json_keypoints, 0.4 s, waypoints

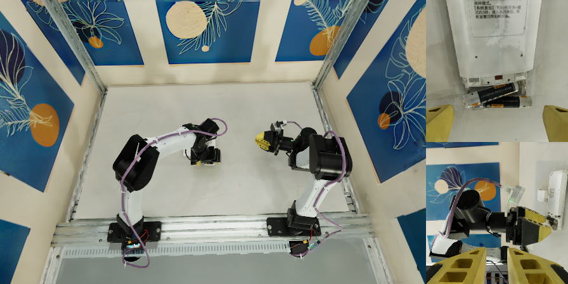R 317 -187 146, 24 97 0, -2 0 -100, 16. L 277 18 30, 0 -23 -97, -4 -97 23, 71. Camera -176 3 956, 51 -1 -86, -3 -100 -1
{"right": {"points": [288.6, -303.7, 145.8, 317.8, -187.3, 163.8, 316.9, -187.1, 127.4]}, "left": {"points": [276.5, 45.6, 147.0, 275.0, -26.0, 40.5, 278.8, 62.3, 19.8]}}

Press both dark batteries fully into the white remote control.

{"right": {"points": [288.7, -303.5, 145.4, 318.1, -187.1, 163.0, 317.2, -187.0, 126.8]}, "left": {"points": [280.0, 44.4, 143.1, 278.8, -27.6, 36.7, 282.0, 61.8, 15.8]}}
